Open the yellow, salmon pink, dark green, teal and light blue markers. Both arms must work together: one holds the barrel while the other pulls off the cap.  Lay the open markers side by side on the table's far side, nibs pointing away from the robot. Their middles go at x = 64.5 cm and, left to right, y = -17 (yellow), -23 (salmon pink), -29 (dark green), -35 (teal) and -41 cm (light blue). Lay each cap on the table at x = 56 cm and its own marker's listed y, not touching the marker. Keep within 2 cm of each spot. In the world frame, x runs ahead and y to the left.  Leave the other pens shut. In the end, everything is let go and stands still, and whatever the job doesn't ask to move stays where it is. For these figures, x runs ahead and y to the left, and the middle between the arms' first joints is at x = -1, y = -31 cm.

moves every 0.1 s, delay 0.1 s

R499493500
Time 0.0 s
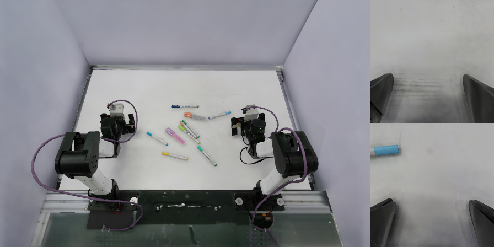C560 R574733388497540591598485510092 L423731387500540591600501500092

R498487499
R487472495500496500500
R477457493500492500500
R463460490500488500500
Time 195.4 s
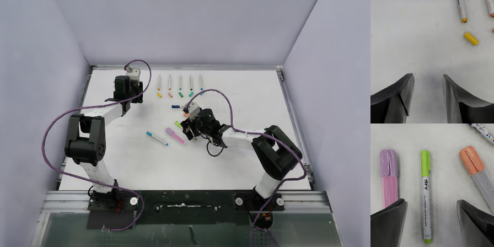C560 R504725378442555560571498570061 L441715417513556582599499485040

R496503494
R496501495
R496501494
R496501494
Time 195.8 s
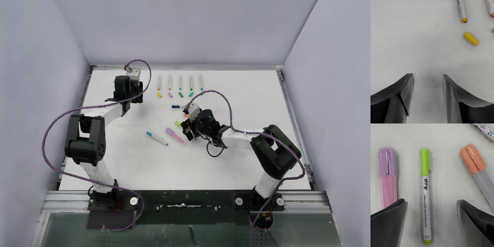C560 R504726378442555560571498570061 L441715417513556582599499485040

R496502494
R497502493
R496502493
R497502493
R496501494
R496502494
R496502494
R496501494
R496501494
R496501494
R496501494
R496501494
R496501494
R497501494
R498501495
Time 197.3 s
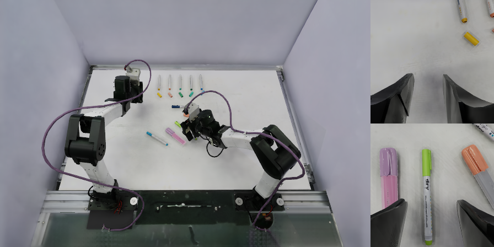C560 R503726377442555560571498571061 L441715417513556582599499485040

R499500497
hold
hold
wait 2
R500501499500499500472
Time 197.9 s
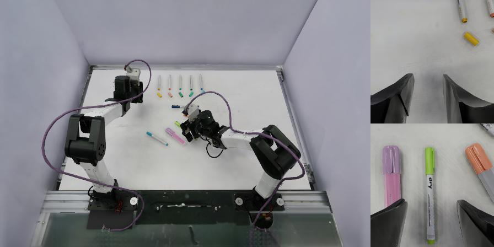C560 R503727376441555559570498571061 L441715417513556582599499485040

R500504498500499500472
R500511498500498500480
R500518498
R500521499
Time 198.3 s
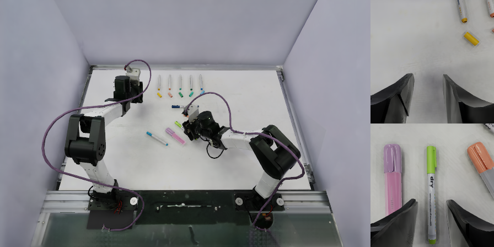C560 R503728375440555558569499572034 L441715417513556582599499485040

R500520500
R499514501
R498509503503499501500
R499509502
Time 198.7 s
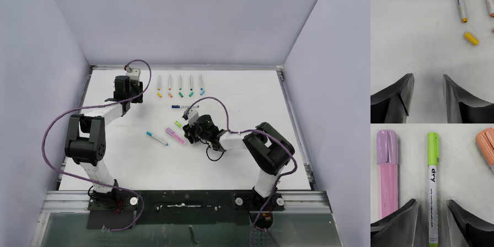C560 R503735375441556557569499572034 L441715417513556582599499485040

R500511501501499500500
R502514498
R504518496498499497500
R506519494497499496500
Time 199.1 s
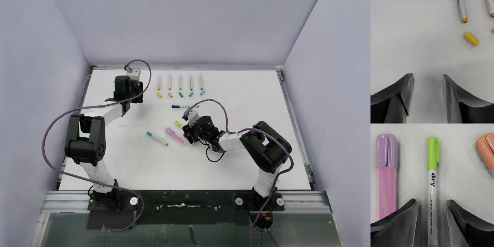C560 R502735376439553559569498573034 L441715417513556582599499485040

R507520493496499496500
R508520492495500495466
R508519492495500495466
R508519492494500495478
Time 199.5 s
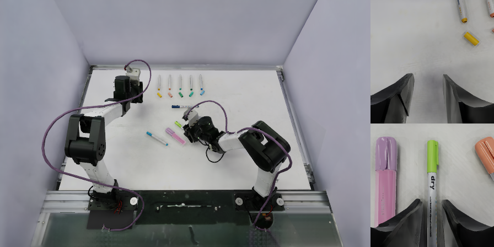C560 R501735376438551560568498573016 L441715417513556582599499485040

R508520491494500495491
R508520491494500495491
R508520491494500495491
R509520491494500495491
R509520491494500495491
R508518492494500495491
R508517492494500495491
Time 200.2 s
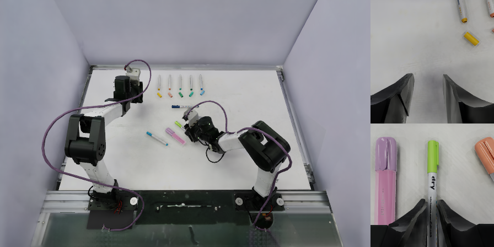C560 R501735376438551560568497573010 L441715417513556582599499485040

R507511492494500495491
R507504493494501495491
R506494494495501496491
R505484495495502496491
R506481494496502497491
R505479494498502498491
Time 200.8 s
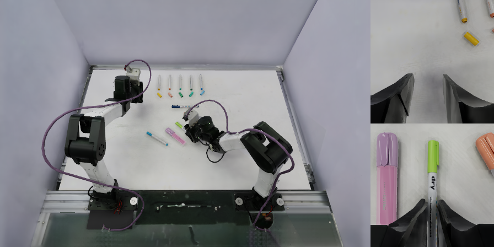C560 R503735375439554558568498573010 L441715417513556582599499485040

R507480492
R509482490
R508484493502502502491
R507490494502503501491
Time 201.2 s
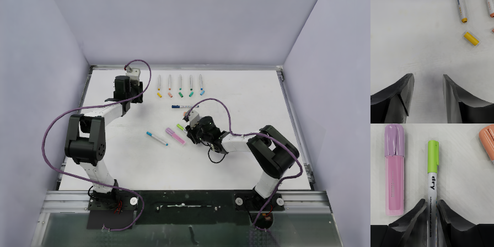C560 R505733371440556556568498574010 L441715417513556582599499485040

R505492497502503502490
R504495499502503502490
R502494503503503503490
R502494504503503502490
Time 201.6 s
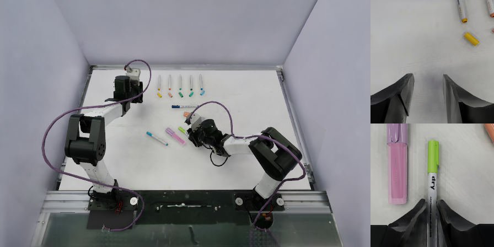C560 R506734368440557556568499574010 L441715417513556582599499485040

R501497505503503502490
R501500505502502501490
R501500505502502501490
R501501505502502501490
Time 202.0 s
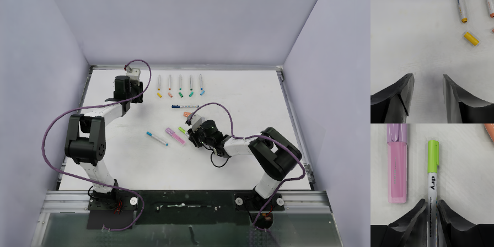C560 R506734368439556557568499574010 L441715417513556582599499485040

R502503505
R502503504
R502503504
R503502503
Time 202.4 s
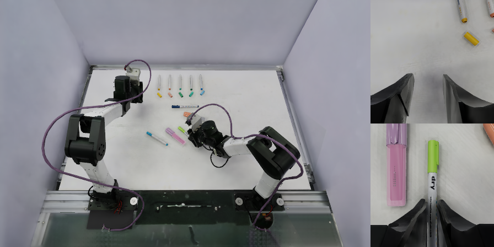C560 R506735369439554557568499574010 L441715417513556582599499485040

R503502502
R503502502
R503502502
R503502502
R503502502
R503502502
R504502502
R503502502
R504502502
R503502502
R504502502
R503502502
R503502502
R504502502
R504502502
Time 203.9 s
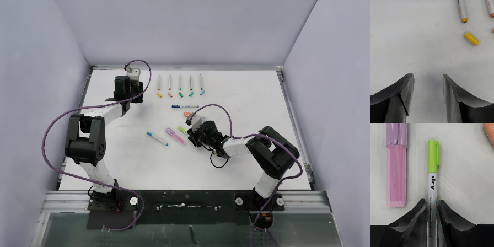C560 R505735369439554558568499574010 L441715417513556582599499485040

R503501502
R504502502
R504501502
R504502502
R504501502
R504502502
R504502502
R503501502
R503501502
R504502502500502499524
R504501502500502499524
R503501502500502499522
R503500503
R503500503
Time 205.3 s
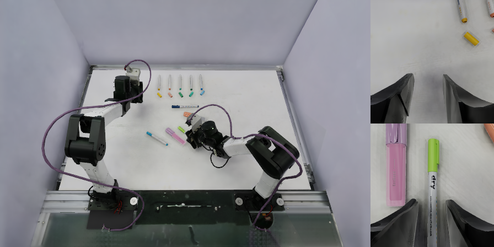C560 R506735369439554557568499574033 L441715417513556582599499485040

R503500503
R503500503
R503500503
R503500503
R503493503
R502487502
R502467502
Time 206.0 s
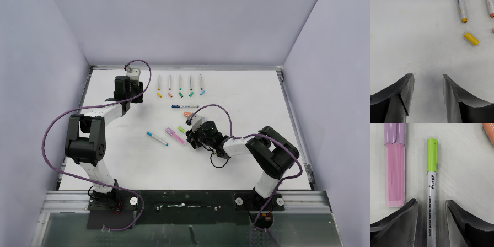C560 R506735369439554558568498573033 L441715417513556582599499485040

R501448502
R504434504
R507428507503501503500
R524449504
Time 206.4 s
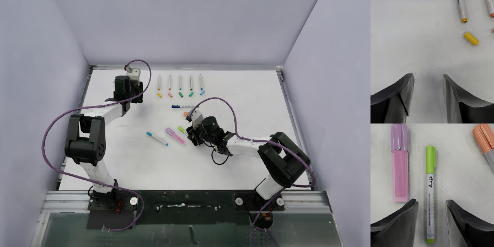C560 R507724369440555558569497573033 L441715417513556582599499485040

R538470501
R540483500
R537489496499496500500
R530493493499494500500
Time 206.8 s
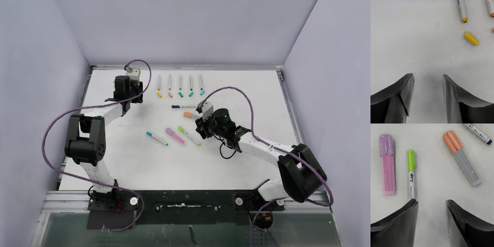C560 R518714372444554562573497568033 L441715417513556582599499485040

R526494492499494501500
R521492494500494501500
R516491494501494502500
R510491494502494502500
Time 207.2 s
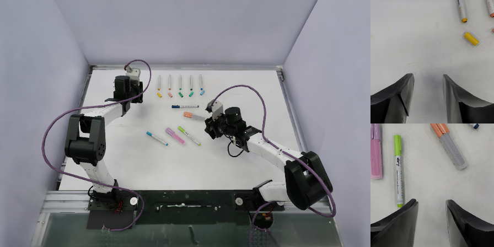C560 R527714371444556561573498568033 L441715417513556582599499485040

R508492494502494502500
R506492495502495502500
R507491496502495502500
R507491497502496502500
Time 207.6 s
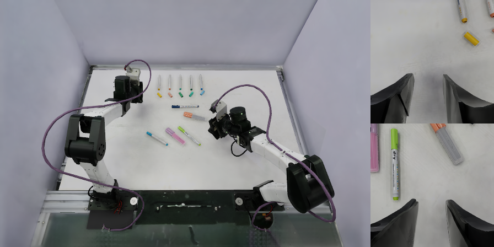C560 R531714371443557560572499569033 L441715417513556582599499485040

R507491496502496502500
R506491496502496502500
R503491496502496502500
R501492496502496502500
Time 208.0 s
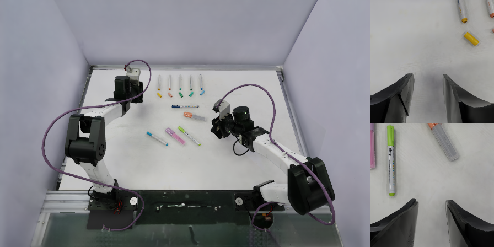C560 R533714371443557560572499569033 L441715417513556582599499485040

R499492496502496502500
R498492497502496502500
R499492497502496502500
R498491497503496502500
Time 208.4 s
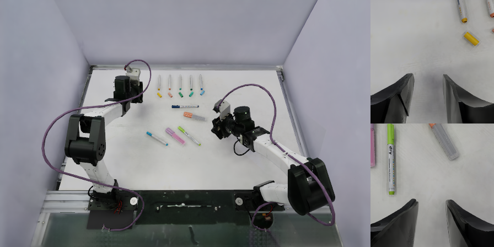C560 R534714370443557559571499570033 L441715417513556582599499485040

R499491498503497502500
R498491498503497502500
R498491498502497502500
R498491498502497502500
R498491498502497502500
R498491498503497503500
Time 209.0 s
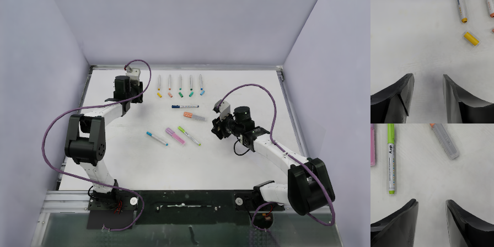C560 R534714370443557559571499570033 L441715417513556582599499485040

R498490499503497503500
R498491499503497502500
R499493499502497502500
R499494499502498502500
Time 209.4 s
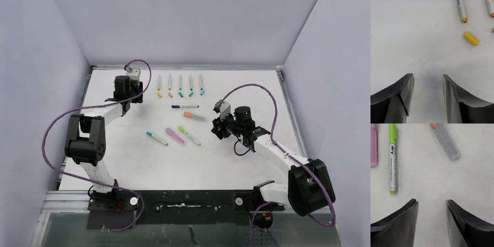C560 R534713370442557559571499571033 L441715417513556582599499485040

R499494499502498502500
R499494499502498501500
R499494499502498501500
R499494499502498502500
R499494499502498502500
R499494499502498502500
R499494499502498502500
R499494500502498501500
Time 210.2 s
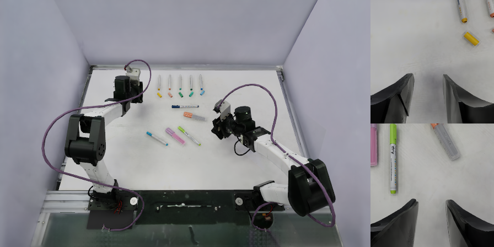C560 R534713370442556558570499571033 L441715417513556582599499485040

R499494500502498501500
R498496500
R499497500
R499497500
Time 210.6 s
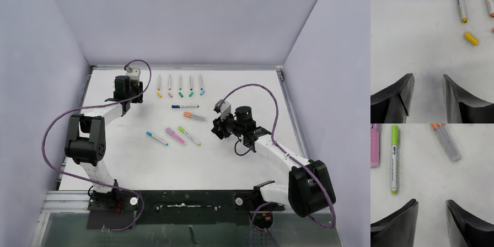C560 R534712370441556558570499572033 L441715417513556582599499485040

R499497500
R499497500
R499497501
R499497501
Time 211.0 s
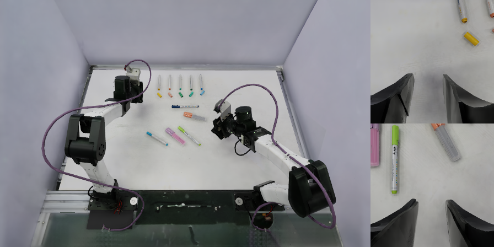C560 R533712370441555558570499572033 L441715417513556582599499485040

R499497501
R499497501
R499497501
R499497501
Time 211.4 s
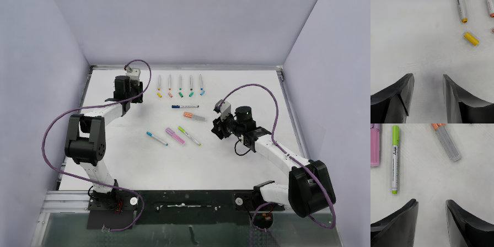C560 R533712370440555558569499572033 L441715417513556582599499485040

R500498501
R500498501
R500498501
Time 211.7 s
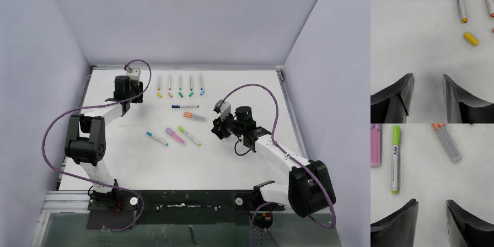C560 R533712370440555558569499572033 L441715417513556582599499485040

done
